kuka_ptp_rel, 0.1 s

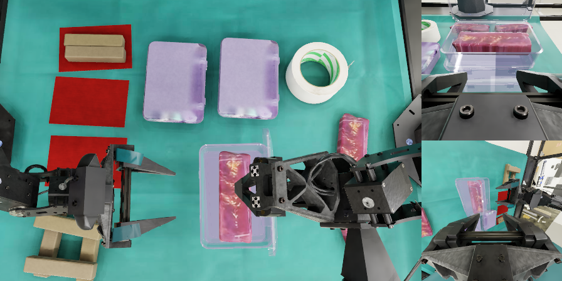R joints 19 -10 19 -15 49 -63, -105 -66 241, -1 56 -83, -1 83 56, 63. L joints -28 5 55 -39 -44 18, -104 63 112, 1 -94 -34, -100 -2 0, 64. Camera -134 10 680, 21 -3 -98, 0 -100 3

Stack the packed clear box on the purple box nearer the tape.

R: PTP_REL {A1 -0.17, A2 0.53, A3 -0.50, A4 0.11, A5 -0.07, A6 -0.21}
R: GRIP(63.4)
L: GRIP(64.7)
